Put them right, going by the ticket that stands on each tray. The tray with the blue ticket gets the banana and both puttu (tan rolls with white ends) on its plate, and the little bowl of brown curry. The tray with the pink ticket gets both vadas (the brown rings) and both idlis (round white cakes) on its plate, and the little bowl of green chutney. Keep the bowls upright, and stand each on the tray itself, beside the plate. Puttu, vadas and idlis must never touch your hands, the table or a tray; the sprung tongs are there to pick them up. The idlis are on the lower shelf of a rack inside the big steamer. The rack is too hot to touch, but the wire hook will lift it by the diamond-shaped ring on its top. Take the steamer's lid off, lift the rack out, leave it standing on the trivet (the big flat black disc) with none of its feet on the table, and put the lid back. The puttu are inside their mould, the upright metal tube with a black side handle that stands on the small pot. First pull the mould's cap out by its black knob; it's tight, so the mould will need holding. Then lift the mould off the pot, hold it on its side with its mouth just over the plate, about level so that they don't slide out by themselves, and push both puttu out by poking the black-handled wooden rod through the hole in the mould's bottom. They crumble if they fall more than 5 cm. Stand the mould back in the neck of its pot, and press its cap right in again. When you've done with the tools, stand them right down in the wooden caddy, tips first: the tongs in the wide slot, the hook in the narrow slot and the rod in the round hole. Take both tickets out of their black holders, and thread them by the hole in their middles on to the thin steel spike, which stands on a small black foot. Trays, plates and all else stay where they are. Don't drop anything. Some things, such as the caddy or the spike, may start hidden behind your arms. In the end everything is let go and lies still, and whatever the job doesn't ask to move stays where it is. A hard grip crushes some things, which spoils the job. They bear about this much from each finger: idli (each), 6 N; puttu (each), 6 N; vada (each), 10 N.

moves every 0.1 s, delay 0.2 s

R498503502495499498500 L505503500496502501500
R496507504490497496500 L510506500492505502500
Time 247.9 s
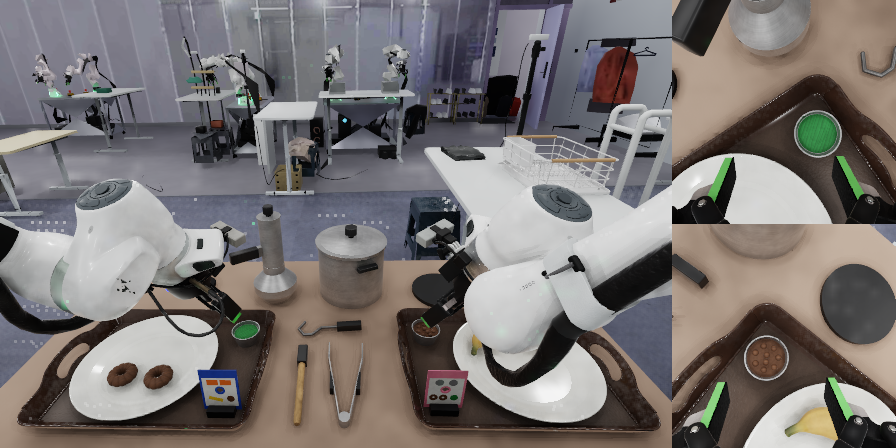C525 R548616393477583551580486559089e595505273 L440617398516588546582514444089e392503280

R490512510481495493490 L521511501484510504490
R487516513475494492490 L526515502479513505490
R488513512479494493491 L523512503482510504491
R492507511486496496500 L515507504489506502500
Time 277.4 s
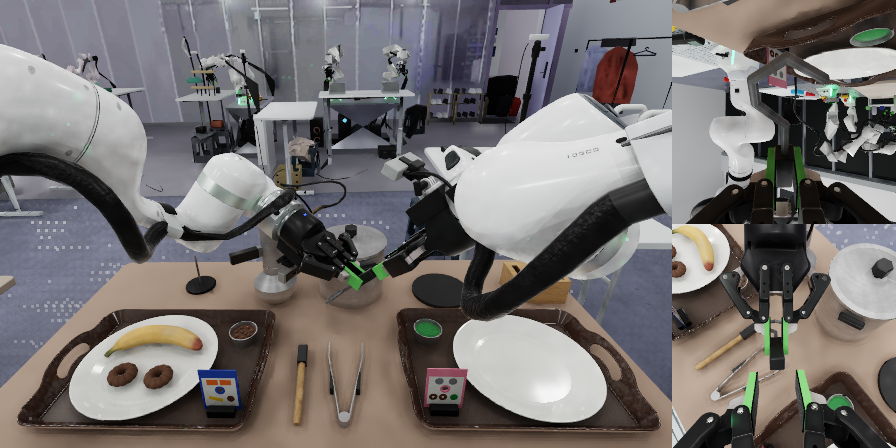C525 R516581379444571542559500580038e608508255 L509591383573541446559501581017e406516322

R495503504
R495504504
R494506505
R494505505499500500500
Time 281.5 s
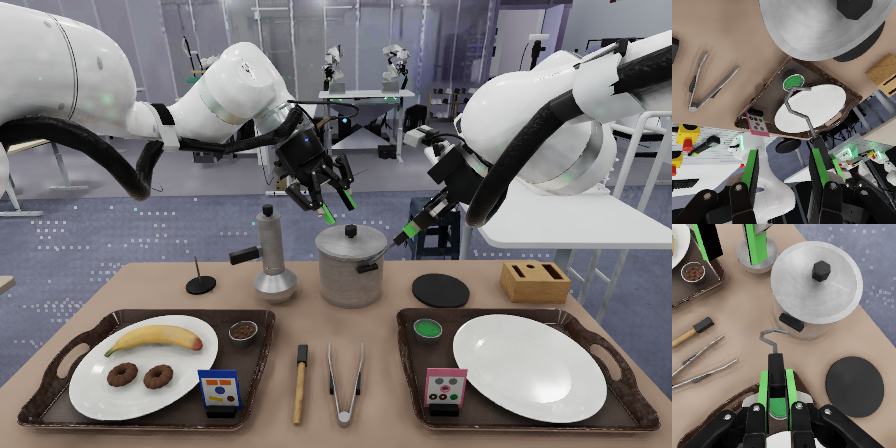C525 R537573406448578534554499584017e601505272 L503571414545587481580471553051e411519323

R523488525497498497490 L507514541523513520500
R514492517498499498490 L508518539522514521500
R505498508 L506523534519513520500
R502501503 L504523530517512519500
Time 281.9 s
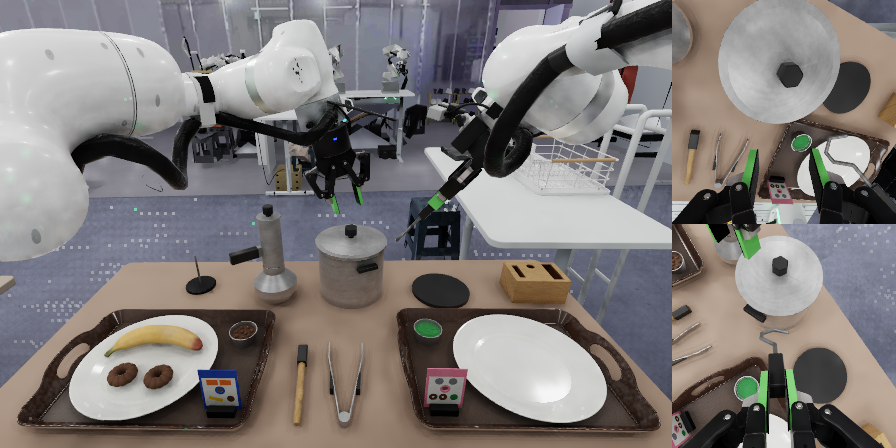C525 R548567417450581530552500586017e599505280 L506577431516598508595482526051e422528329

R501502500 L501516521512508513500
L503510513507505508500
L499503506503502503500
L499500503
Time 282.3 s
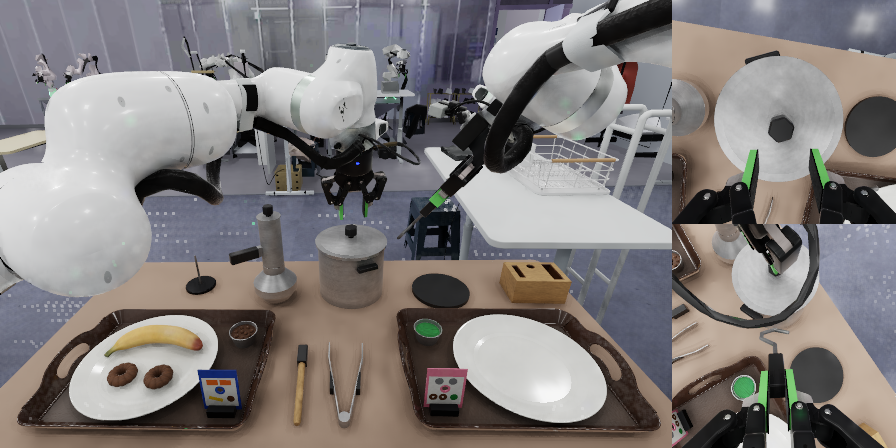C525 R548567417450581530552500586017e598505281 L507585440498597525599499512051e431536332

hold
hold
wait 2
L499502500500503500500
L499504500500506500500
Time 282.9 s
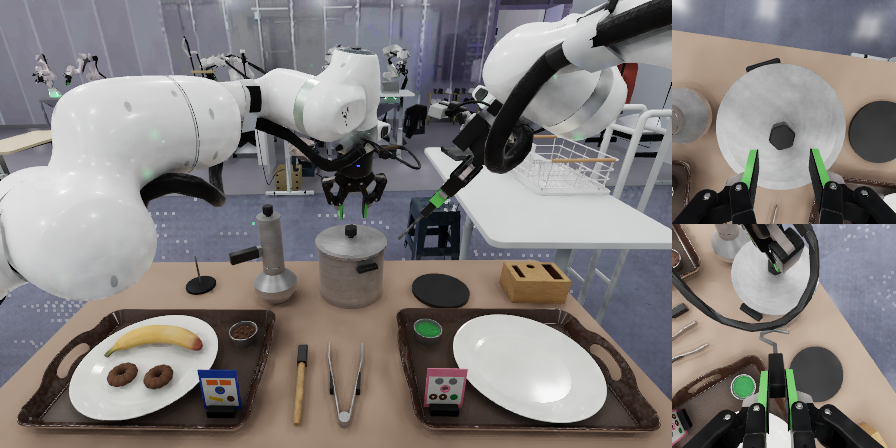C525 R548567417451582530552500586017e598505281 L507585440497597526599500511051e431537332

L499510501499512500500
L499514501499516500500
L499517503500513499500
L499515503500509499500
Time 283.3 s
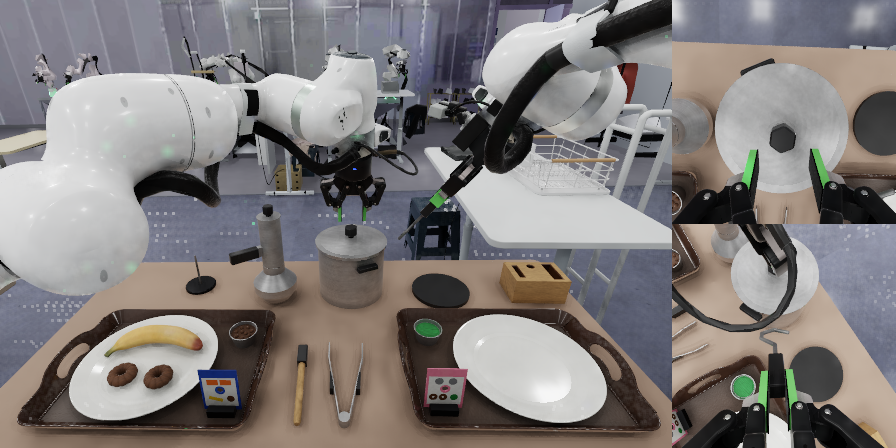C525 R548567418451582530552500586017e598505281 L507588441500597525600501495051e429535332

L500512501499507500500
L501507501499504500500
L502506502
L502506502
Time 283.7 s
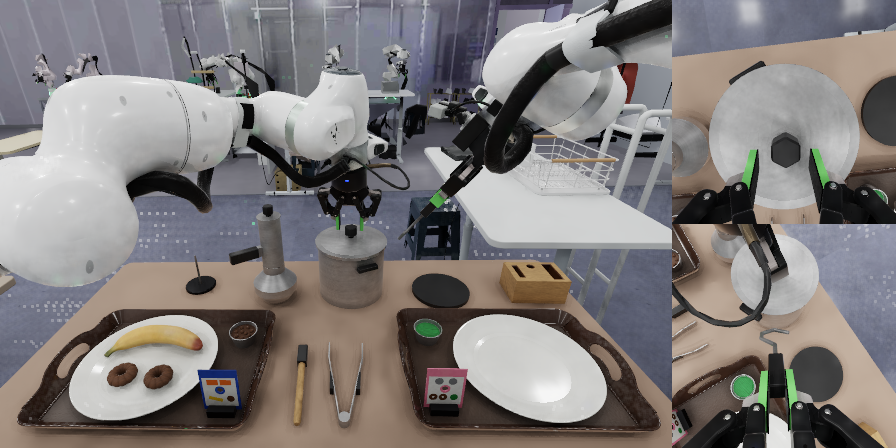C525 R548567418451582530552500586017e598505281 L506594442503597525599501486051e428534332

L501507502
L501507502
L501505502
L501504501
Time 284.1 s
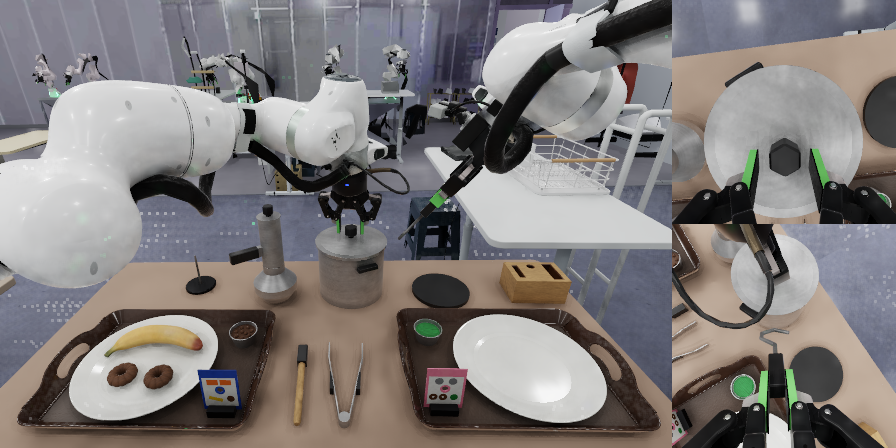C525 R548567418451582530552500586017e598505281 L506596443503597525599501486051e428535333

L501503501
L501502501500501499460
L501502501500501499460
L500501501500500500460
